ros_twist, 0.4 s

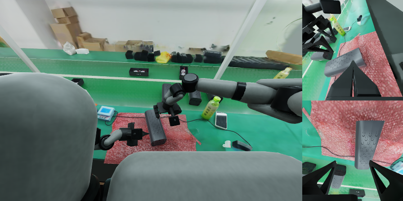R 411 -27 166, 6 1 -100, -22 98 0, 90. L 307 79 156, 24 -87 -43, -89 -2 -46, 0. Base. Camera 64 61 638, 70 -1 -71, 0 -100 1

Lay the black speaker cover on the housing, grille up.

finished: true
